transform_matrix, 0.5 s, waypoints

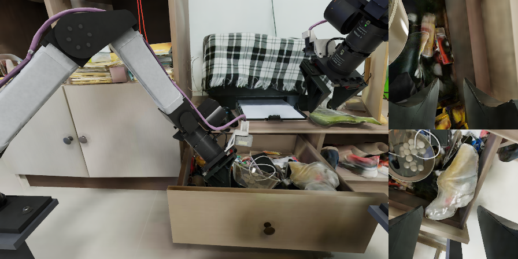R 269 -293 126, 52 19 -83, 33 -94 0, 69. L 192 -56 -81, -28 -68 -67, -96 15 25, 32. Camera -244 -9 289, 91 8 -41, 7 -100 -4
right matrix: 0.786 0.330 0.523 0.269 0.273 -0.944 0.186 -0.293 0.555 -0.003 -0.832 0.126; gripper: 0.069
left matrix: 0.076 -0.956 -0.283 0.192 -0.715 0.145 -0.684 -0.056 0.695 0.254 -0.673 -0.081; gripper: 0.032

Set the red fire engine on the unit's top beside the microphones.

right matrix: 0.787 0.330 0.521 0.270 0.274 -0.944 0.185 -0.293 0.552 -0.003 -0.834 0.126; gripper: 0.070
left matrix: 0.055 -0.951 -0.305 0.188 -0.685 0.186 -0.704 -0.075 0.726 0.247 -0.641 -0.103; gripper: 0.031
